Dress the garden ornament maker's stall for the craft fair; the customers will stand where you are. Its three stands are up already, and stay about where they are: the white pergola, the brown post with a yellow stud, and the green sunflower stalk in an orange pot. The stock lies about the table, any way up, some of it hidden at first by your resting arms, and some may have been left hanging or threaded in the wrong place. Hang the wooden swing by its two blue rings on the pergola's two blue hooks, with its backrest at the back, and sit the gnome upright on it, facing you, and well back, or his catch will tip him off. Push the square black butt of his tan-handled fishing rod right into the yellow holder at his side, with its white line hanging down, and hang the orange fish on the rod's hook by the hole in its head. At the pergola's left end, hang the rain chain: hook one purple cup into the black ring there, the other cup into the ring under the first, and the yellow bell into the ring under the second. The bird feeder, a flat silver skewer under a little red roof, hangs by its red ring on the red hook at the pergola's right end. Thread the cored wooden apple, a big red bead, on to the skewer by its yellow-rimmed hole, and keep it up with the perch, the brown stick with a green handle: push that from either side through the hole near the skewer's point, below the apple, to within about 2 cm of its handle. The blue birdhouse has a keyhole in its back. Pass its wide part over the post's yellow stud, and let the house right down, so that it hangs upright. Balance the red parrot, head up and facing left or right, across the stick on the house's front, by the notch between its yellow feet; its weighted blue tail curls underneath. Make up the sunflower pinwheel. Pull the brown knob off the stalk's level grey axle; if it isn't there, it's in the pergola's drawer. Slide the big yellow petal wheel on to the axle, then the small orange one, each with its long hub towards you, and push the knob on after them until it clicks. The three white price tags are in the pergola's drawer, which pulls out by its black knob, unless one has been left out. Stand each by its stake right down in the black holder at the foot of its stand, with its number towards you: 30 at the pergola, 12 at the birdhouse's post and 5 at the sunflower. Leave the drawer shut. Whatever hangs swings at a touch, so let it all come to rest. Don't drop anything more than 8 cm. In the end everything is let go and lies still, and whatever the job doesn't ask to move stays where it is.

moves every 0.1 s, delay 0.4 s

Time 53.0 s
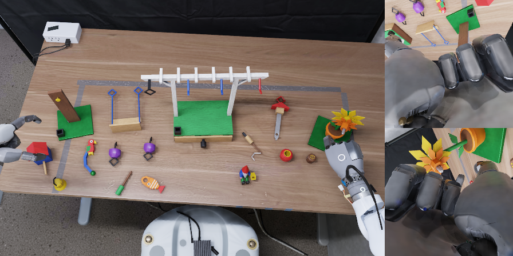C564 R615754352532576556518553417027e625688211 L395715340551585513468505595096e388676210

R495503503490507513500
R496503503490507513500
R497502503490508512500
R498503503490508512500
R497503503491507512500
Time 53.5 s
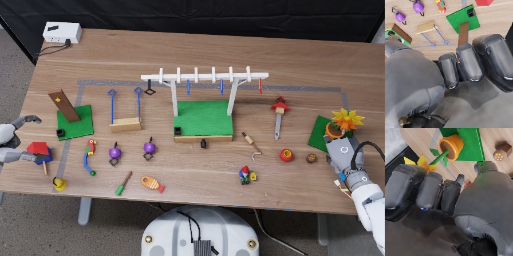C564 R613758351518591536494538408027e626689214 L395715340551585513468505595096e388676210

R498504503490508512500
R498505502490508513500
R498504503490508513500
R499507503493505508500
R499508504497502503500
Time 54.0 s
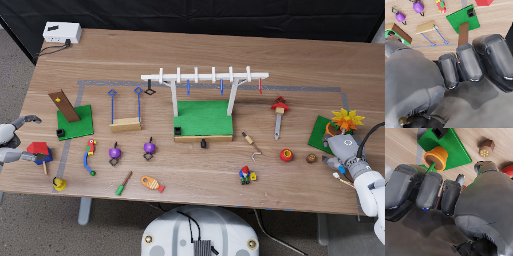C564 R611760352501598519476519405027e626691218 L395715340551585513468505595096e388676210

R498510502498501502500
R498509500
R499508500499501502500
R499507501
R498508501499502502500
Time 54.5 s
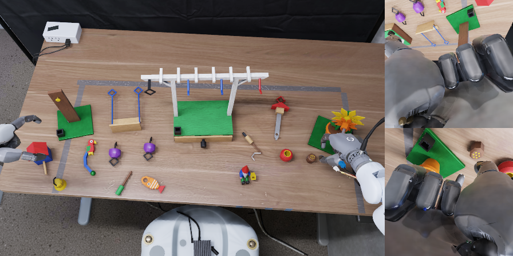C564 R610765352487599508466503406027e626693223 L395715340551585513468505595096e388676210

R498506501
R499503500
hold
hold
hold
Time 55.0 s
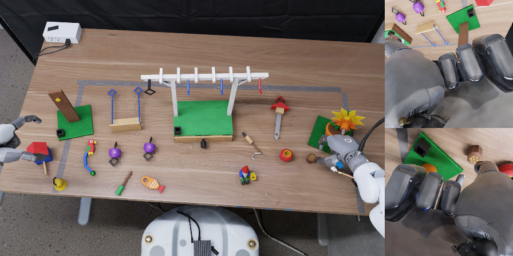C564 R610768353485599507464501407027e625695225 L395715340551585513468505595096e388676210

R498510500499498500511
R497518500499497500511
R498516500499498500506
R498513500
R498512501
R497512500
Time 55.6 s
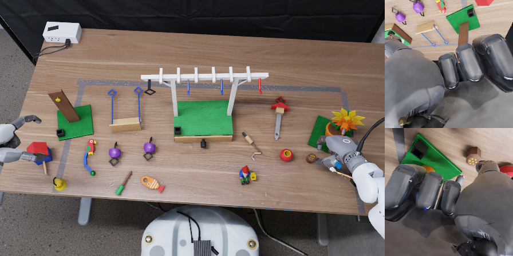C564 R609772353484598506466500406036e625696226 L395715340551585513468505595096e388676210

R498510500
R499507501
R499507501
R499507501
R498507501
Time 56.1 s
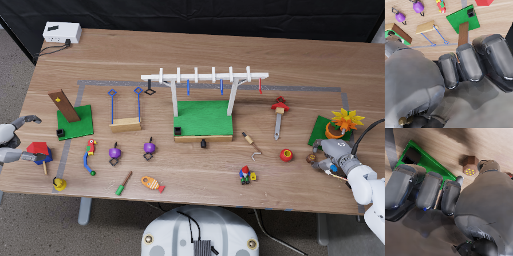C564 R608777353484599505466499406037e624698227 L395715340551585513468505595096e388676210

R498506500
R499504500
hold
hold
hold
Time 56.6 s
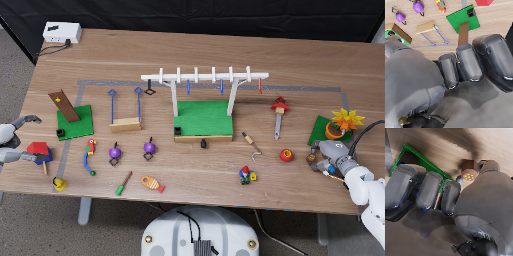C564 R607781353484599505466499406037e624699228 L395715340551585513468505595096e388676210

hold
R500500500500500500462
R500500500500500500462
R500500500500500500478
R500500500500500500478
R500500500500500500478
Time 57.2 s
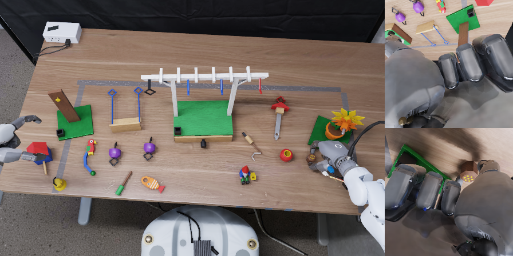C564 R608781353484599505466499406031e623699228 L395715340551585513468505595096e388676210

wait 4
R501479497
R501459494
R503462494506496493490
R504478492510492487490
R502492486510492486490
R502492485510492487490
R502492485510492488490
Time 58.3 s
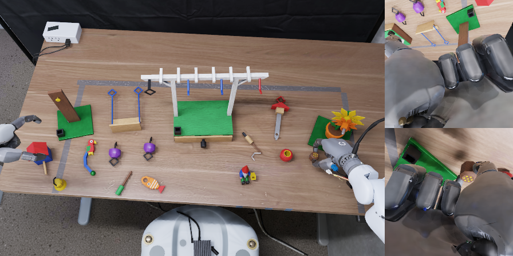C564 R608769353487599509468504405025e625695224 L395715340551585513468505595096e388676210

R502493485509492488490
R502493486509492487490
R503492487510493487490
R503492489510493488490
R503493490510492488490
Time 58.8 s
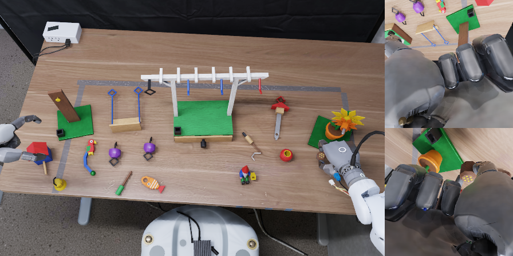C564 R610764348508597525484526405025e625690215 L395715340551585513468505595096e388676210

R504492492510492487490
R504493493510493487490
R504493495510493488490
R504494496509493488490
R505494498509493487490
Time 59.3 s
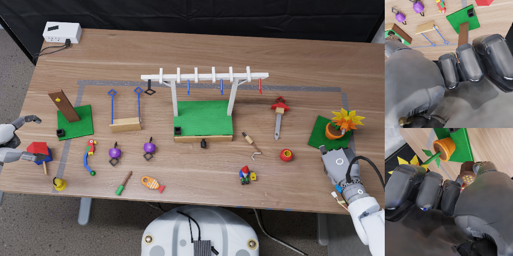C564 R611759344527584547509546412025e624686207 L395715340551585513468505595096e388676210

R504494500510493487490
R504494501510493487490
R504493503510492488490
R504491506510492488490
R505491508511493487490
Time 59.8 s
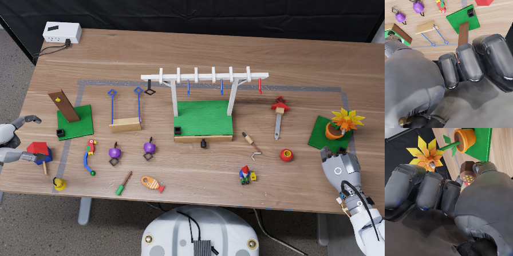C564 R613754343537568563530555422025e624685204 L395715340551585513468505595096e388676210

R504491510511493487490
R504491511510492487490
R504490512511492487490
R505489513511493487490
R505490513511493487490
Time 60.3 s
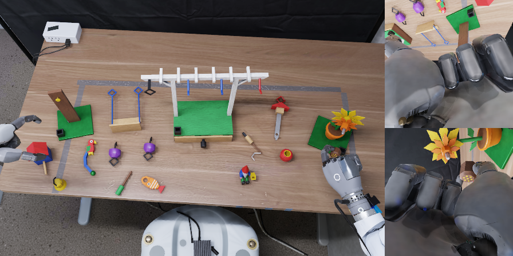C564 R615749346541543580556558440025e623688207 L395715340551585513468505595096e388676210

R505489513511492487490
R504493509507496492490
R503497505502499498490
hold
hold
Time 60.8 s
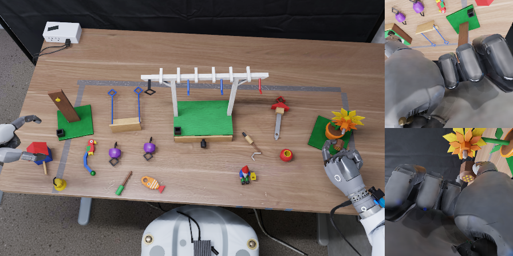C564 R617744351536518592576551460025e623693213 L395715340551585513468505595096e388676210

hold
hold
R501499503
R502500506
R503500507501500500490
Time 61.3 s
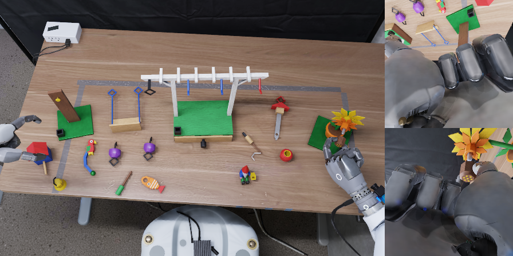C564 R617744352535516592578550461025e623694215 L395715340551585513468505595096e388676210

R503500507
R502500504
hold
hold
hold
hold
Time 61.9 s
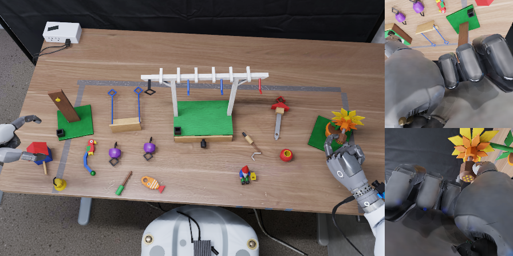C564 R619743355535515592578550462025e623695217 L395715340551585513468505595096e388676210

hold
R500500502
R501500504
R502500505
R502500505
R502500504
R502499504
R502499505
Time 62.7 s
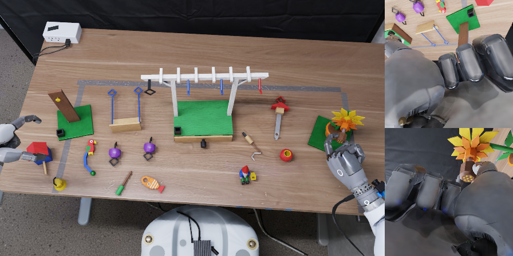C564 R619744356535515592578550462025e623696218 L395715340551585513468505595096e388676210

R501499505
R501499505
R502499505
R502499505
R502499505
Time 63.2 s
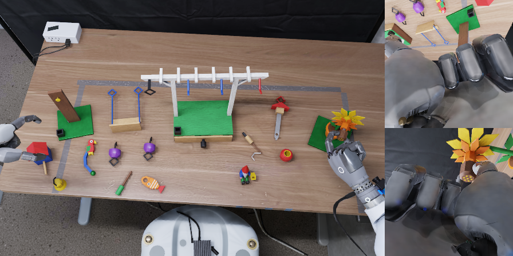C564 R620744358535515592577550462025e623697219 L395715340551585513468505595096e388676210

R502499505
R502499505
R501499503
R500500500
R500500500
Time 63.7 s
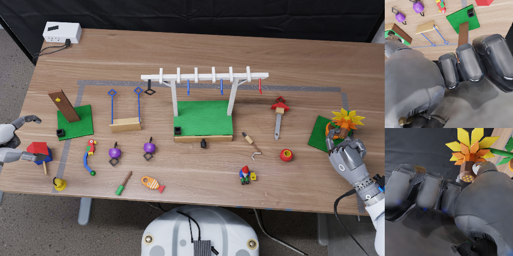C564 R621744360536515592577550462025e623697221 L395715340551585513468505595096e388676210

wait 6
R500500500500500500523
R500500500500500500523
R500500500500500500518
hold
hold
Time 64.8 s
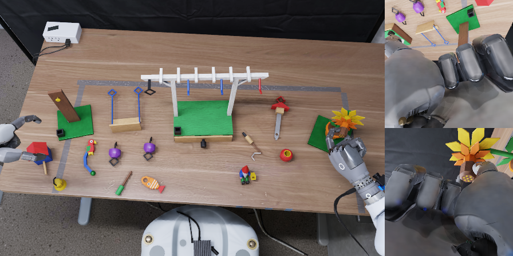C564 R621744360535515592578550462025e623698222 L395715340551585513468505595096e388676210

hold
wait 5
R493502487 L510505499502504503460
R486504474 L520509497504508506460
R482508466 L527512496505511506463
R490507477 L517508497503507503481
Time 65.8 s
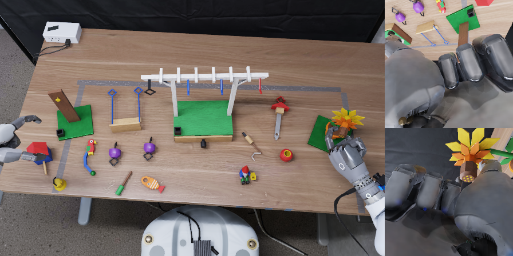C564 R621744360535515592578550462042e623697220 L395715340551585513468505595096e389676210

R496500485496502505500 L521509497503507505492
R499492489494503509500 L529511497506511508500
R498493491495502507500 L528509496504510506500
R500495493494503508500 L526511496504509506500
R501494495491504512500 L530512497506511508500
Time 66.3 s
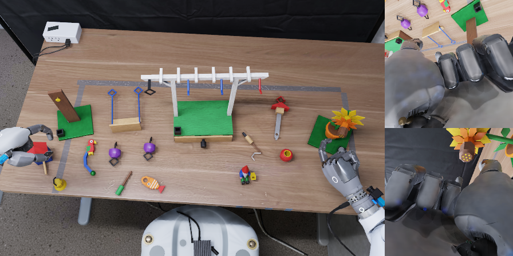C564 R615745350536518592576552460042e623694213 L403719339544589513481495598033e389677209

R500493496494502509500 L527510497504510505500
R500492496494502508500 L527509498505510505500
R502493496491504511500 L530511498507512508500
R501492497494503508500 L528509497504510506500
R501491497494503509500 L528509498504510506500
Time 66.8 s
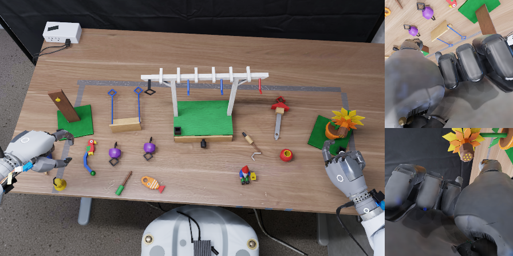C564 R615742347536533587565559452042e624687209 L416725337536592514498486599033e390679209

R502492496491504512500 L531511500506512508500e502512505
R503491497494503508500 L528508499505510505500e502511505
R503491497494503508500 L528507502505509505500
R503492496492504512500 L531510503506512508500
R503491498494503509500 L528507501505510506500
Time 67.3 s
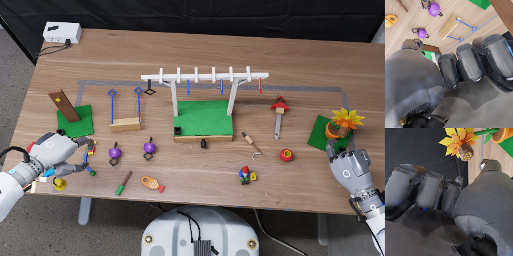C564 R615739345532552579548563439042e626681205 L430731335525595517521478595033e390681210

R504491497494503508500 L528507502505510506500
R503491496492504511500 L531511504506512508500
R503491497494503508500 L528508503505510506500
R503491498494503508500 L528508504505510506500
R504491497492505512500 L531511506506512508500
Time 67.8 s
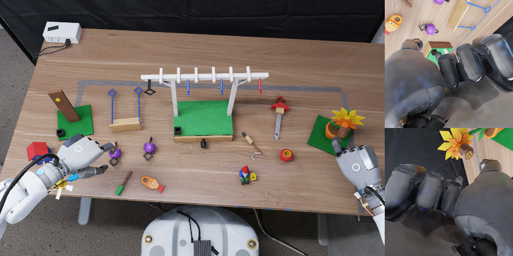C564 R615736344526565571534563430042e626676202 L441736335518596522538472588033e390684215

R504491498494504508500 L528508503504510506500
R503491497494503508500 L528508503505510506500
R502491496492504512500 L531511506506512508500e496505523
R504491498495503508500 L528508503504510505500
R504491498494503508500 L528507505505510506500
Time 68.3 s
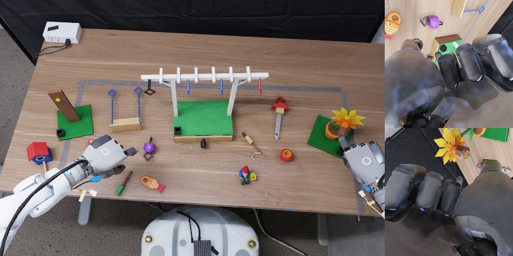C564 R616733343518576562519559422042e626673200 L454741336511595528556471578033e389686221

R504492496491504511500 L531510507507512508500
R505492498494503508500 L528507504505511506500
R505492498495503508500 L528508506504510506500
R504493496492504511500 L530510510506512508500
R505493498494503508500 L526508507505510507500
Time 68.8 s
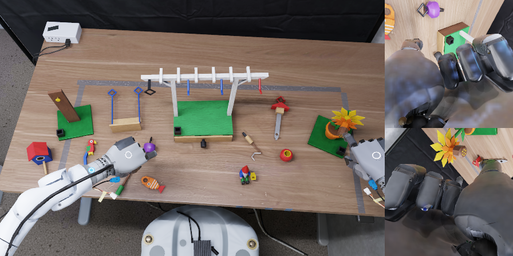C564 R616729341504586550503550413042e626671200 L468747339504593537573472562033e387687232

R505492498494503508500 L527507509505510507500e505514528
R503492497492504511500 L530509513506512508500e510523533
R504492498494503508500 L528506511505510505500
R504493498494503508500 L527505514506510506500
R503492497492504511500 L530509515507511508500
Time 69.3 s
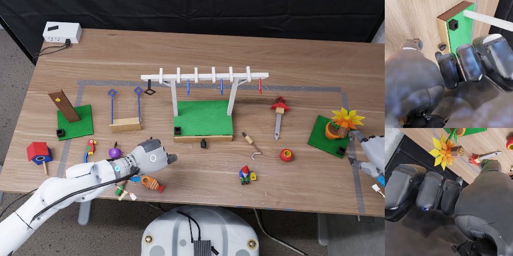C564 R617725339491591541490540409042e627669200 L479752341499590544586478547033e387689246

R503493498493503509500 L528506512505509506500
R504493498493503508500 L529505513505510505500
R504492497492504511500 L530509515506512507500
R504493498494503508500 L527507511505510506500
R504493497493503509500 L527505511505510506500
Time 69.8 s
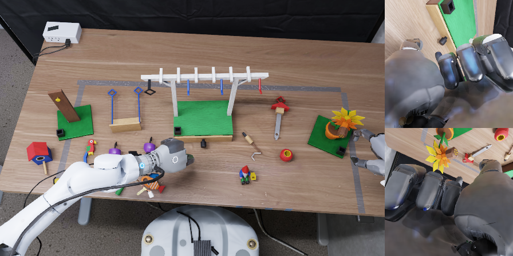C564 R618722338476592531479526406042e628667201 L493757345498585552595485529033e394698260

R503492497492504511500 L524507511506511508500
R505494498494503508500 L520505508504509506500
R504496499496502505500 L515506508502506503500
R502496499496502505500 L510508510502503501500
R502496499496502504500 L507509509501502501500
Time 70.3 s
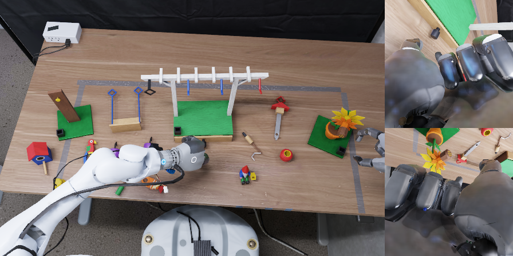C564 R618719336462590522471511405042e629666203 L504762350497580560599494512033e402705270

R502497499497501503500 L507507507
R502498499498501503500 L505506506
R502498499498501503500 L505505505500501501500
R502498499498501502500 L504505505
R502498499498501502500 L505504506501501501500
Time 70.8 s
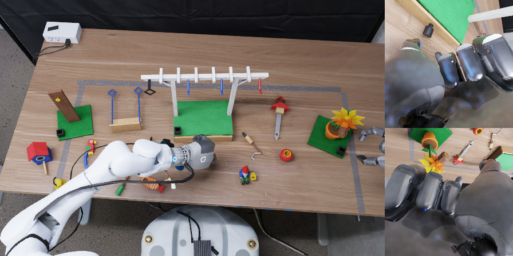C564 R619716336453587517466500406042e630665204 L510766354499577564600499504033e408707277

R501498499498501502500 L504505505
L503502503
L501500501
L501499501
hold
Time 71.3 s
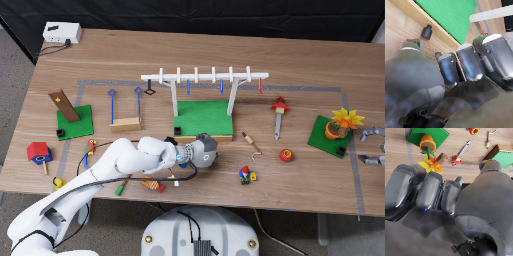C564 R619716335449585515465496406042e630664205 L512769356498577564600500503033e410708280

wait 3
L500508508
L500514514500501500500
L499512511
L500509509
L501509509
L500510508
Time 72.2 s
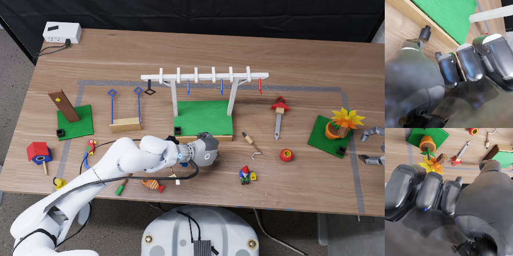C564 R619715335449585515465495406042e630664205 L512771359499577564600500502033e412708281

L500508506
L500506505
L500505505
L500505505
L500505504
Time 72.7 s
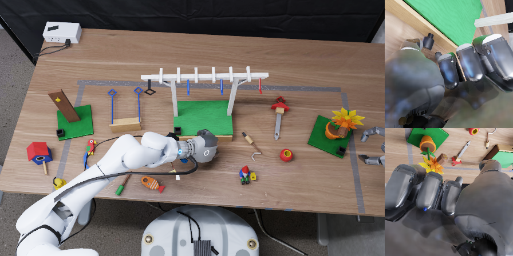C564 R619715335449585515465495406042e630664205 L512776363499577564600500502033e414709283

L500505504
L500503502
hold
hold
hold
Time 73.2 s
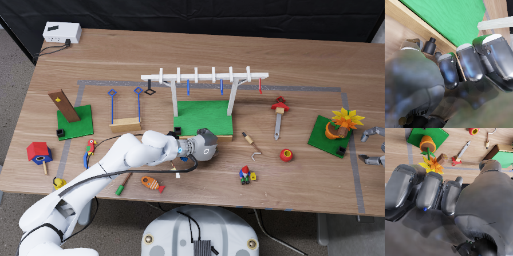C564 R619715335449585515465495406042e630664205 L512778365499577564600500502033e415709284

L501500500500500500466
L500500500500500500466
L501500500500500500485
L500500500500500500485
L500500500500500500485
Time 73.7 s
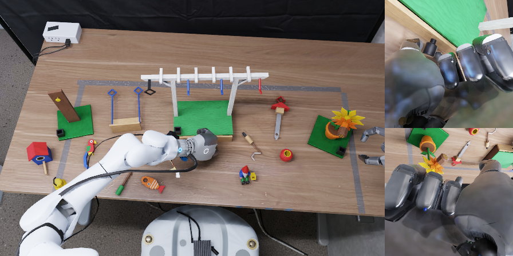C564 R619715335449585515465495406042e630664205 L512779365499577564600500502025e415709284

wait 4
L501500496
L501500491
L502500477
L502500465
L501500471
L501500471
L501500469
